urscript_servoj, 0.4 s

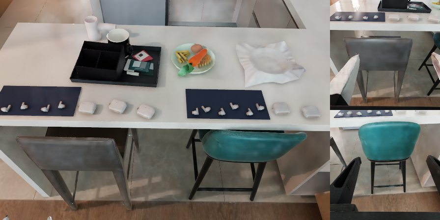R joints 0 9 -4 2 0 1, 125 -332 87, 100 1 -7, 1 -100 0, 91. L joints 3 17 -2 -9 1 -3, 139 343 104, 100 4 -3, 5 -100 5, 99. Camera 5 15 751, 61 2 -79, 6 -100 2
servoj([-0.0011, 0.1532, -0.0724, 0.0307, 0.0001, 0.0137]) # right
rq_move(25) # right
servoj([0.0479, 0.2904, -0.0288, -0.1568, 0.0116, -0.0533]) # left
rq_move(5) # left

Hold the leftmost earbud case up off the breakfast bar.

servoj([0.0278, 0.4891, -0.2951, 0.1097, 0.0371, -0.0603]) # right
rq_move(61) # right
servoj([0.0398, 0.7673, -0.1584, -0.3397, -0.0077, -0.0359]) # left
rq_move(14) # left
